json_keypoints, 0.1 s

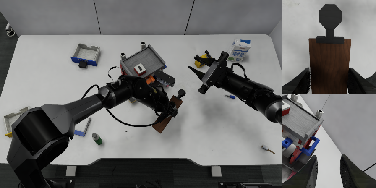R 391 -155 223, 67 69 -29, 72 -49 49, 28. L 268 -77 129, 3 -56 -83, -68 -62 39, 45. Camera -14 16 840, 43 1 -90, 2 -100 0
{"right": {"points": [310.7, -237.2, 257.8, 373.3, -142.9, 211.3, 408.0, -166.6, 235.0]}, "left": {"points": [264.2, -9.5, 228.7, 246.4, -97.0, 142.2, 290.3, -56.5, 116.6]}}

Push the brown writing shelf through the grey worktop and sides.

{"right": {"points": [293.1, -235.3, 254.8, 357.0, -146.0, 200.5, 389.8, -163.6, 232.2]}, "left": {"points": [265.2, -10.0, 237.2, 265.4, -86.6, 144.3, 278.7, -74.0, 136.1]}}
